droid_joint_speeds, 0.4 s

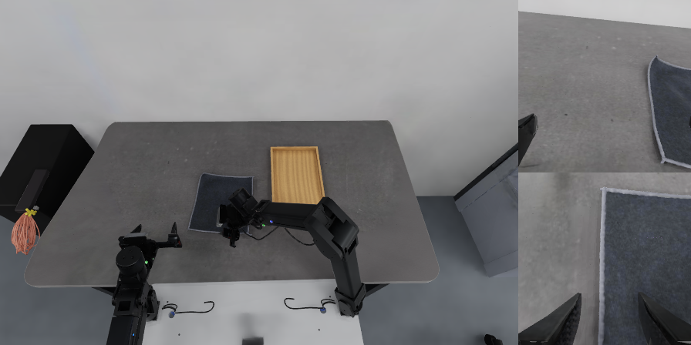R joints 50 113 68 -9 -21 -30, 258 93 35, 5 65 -76, 100 -9 -1, 40. L joints 1 1 3 -18 3 -6, 234 295 113, 95 -5 -31, -1 -99 10, 114. Camera -128 -29 981, 54 -1 -84, -2 -100 0

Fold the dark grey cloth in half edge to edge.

[0.01, 0.05, -0.04, 0.11, 0.02, 0.02, 0.65, 0.00, 0.00, 0.00, 0.00, 0.00, 0.00, 0.00]
